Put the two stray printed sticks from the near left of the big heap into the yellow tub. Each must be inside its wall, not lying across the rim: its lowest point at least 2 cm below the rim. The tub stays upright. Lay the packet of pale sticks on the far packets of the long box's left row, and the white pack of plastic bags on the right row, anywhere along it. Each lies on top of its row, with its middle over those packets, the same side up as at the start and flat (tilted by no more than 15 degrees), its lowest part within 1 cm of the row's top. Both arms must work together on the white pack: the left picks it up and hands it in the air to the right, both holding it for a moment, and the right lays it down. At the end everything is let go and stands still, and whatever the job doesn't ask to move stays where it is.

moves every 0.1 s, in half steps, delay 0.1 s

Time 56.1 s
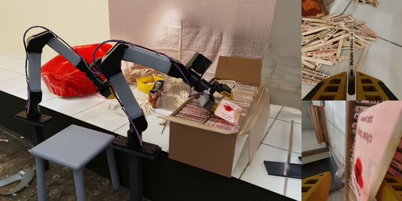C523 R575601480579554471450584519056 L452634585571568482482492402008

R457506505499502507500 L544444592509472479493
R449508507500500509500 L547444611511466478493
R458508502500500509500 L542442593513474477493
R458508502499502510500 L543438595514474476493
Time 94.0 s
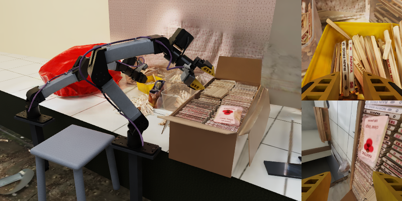C523 R557580485578556470448583519056 L494638667567556550560499420028

L501364502516500480500
L500318500521500472500
L501320502521500472500
L505338504521500475500
L482368487511502487500
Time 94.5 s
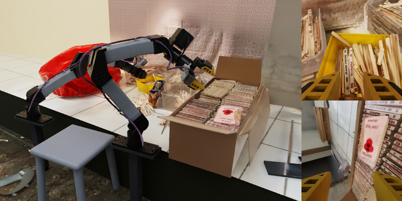C523 R557580485578556470448583519056 L494625668570549552560500420028

L456400469500502500500
L441408459495504507500
L441404459494504506500
L446414463496504505500
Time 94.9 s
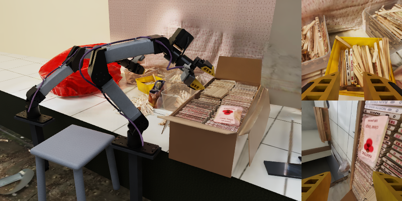C523 R557580485578556470448583519056 L488619663568553550559499420028

L450438466495504507500
L455460468493504508500
L460472469491504509500
L464470472493504508500
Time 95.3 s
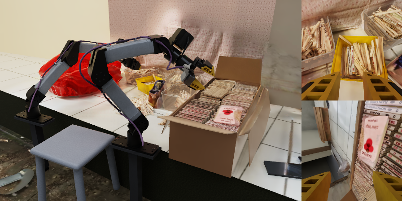C523 R557580485578556470448583519056 L482616660566558547559499419028

L468460474496504505500
L469452476
L469450476498502501500
L470448478498502501500
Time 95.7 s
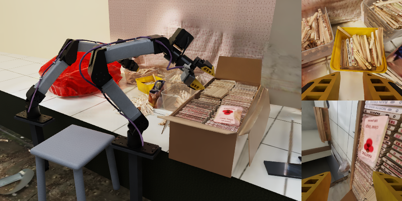C523 R557580485578556470448583519056 L479617658564562545558499419028

L476450481
L480454484
L482458485
L483458486
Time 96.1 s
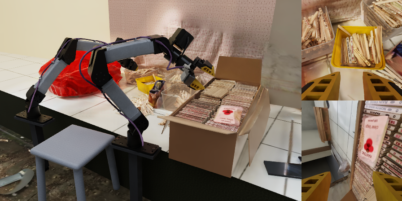C523 R557580485578556470448583519056 L478616657564563544558499418028

L483458486
L484454488
L484454488
L485452490
L485452490
L486452487
L486452487
L486452487
L486452487
L487452489
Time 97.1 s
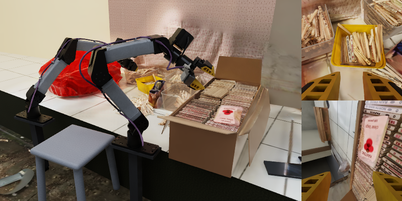C523 R557580485578556470448583519056 L477616656563564544558499418028

L488454491
L493464495
L494480497
L496492497
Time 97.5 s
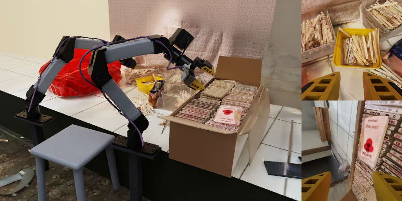C523 R557580485578556470448583519056 L477611656565562544557499418028

L496494497
L496492497
L496492497
L496492497
L496492497
L496492497
L496492497
L496492497
L496492497
L496492497
L497490499
L498492501
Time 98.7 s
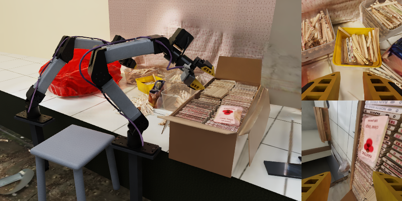C523 R557580485578556470448583519056 L476611655565562544557498418028

L500494500
hold
hold
hold
L500496500
hold
hold
hold
L500496500
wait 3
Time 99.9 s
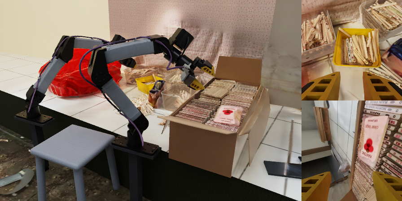C523 R557580485578556470448583519056 L476610655565562544557498418028

hold
hold
hold
hold
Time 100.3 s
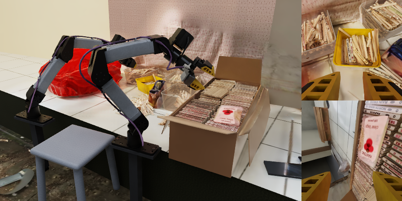C523 R557580485578556470448583519056 L476610655565562544557498418028

hold
hold
hold
hold
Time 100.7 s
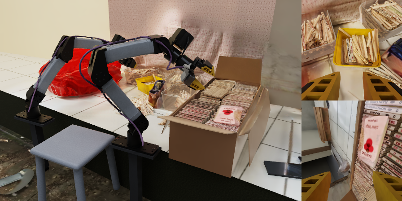C523 R557580485578556470448583519056 L476610655565562544557498418028

done
